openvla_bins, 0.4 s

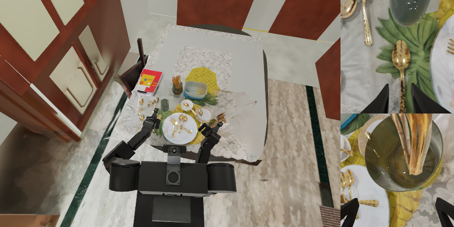R 258 123 1230, 4 -13 99, 75 66 5, 99. L -108 56 1332, 16 -9 98, 95 29 -13, 28. Camera 1248, 1 -49 -87

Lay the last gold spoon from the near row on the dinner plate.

128 128 128 128 128 128 253 129 129 134 128 128 128 73
